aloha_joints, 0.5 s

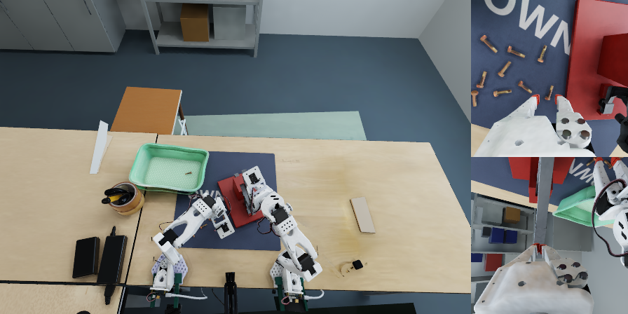R joints -38 -33 3 59 90, 200 -47 198, 72 45 -53, -54 84 -2, 0. L joints 41 3 0 76 -17, 169 38 58, 13 -11 -99, 45 -88 15, 20. Camera -103 -3 871, 52 -1 -85, 2 -100 2
[0.708, 0.047, 0.000, 1.334, -0.288, 0.17, -0.669, -0.581, 0.059, 1.027, 1.580, 0.00]

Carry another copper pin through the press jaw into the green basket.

[0.794, 0.322, -0.207, 1.448, -0.526, 0.17, -0.669, -0.581, 0.059, 1.027, 1.580, 0.00]
